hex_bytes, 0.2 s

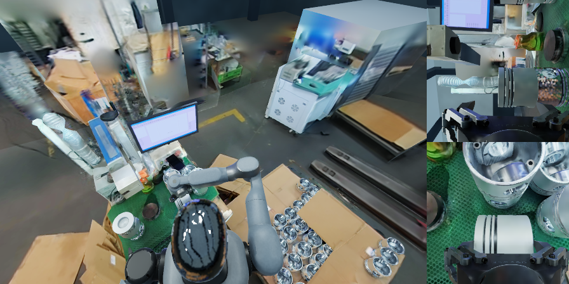R -218 1045 456, -10 98 18, 86 0 50, 98. L -418 995 165, -56 0 83, 0 100 0, 103. Camera 1177, -1 75 66, 100 2 0

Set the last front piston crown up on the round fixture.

7FD7F17FB8157FF805722800800800800800800000
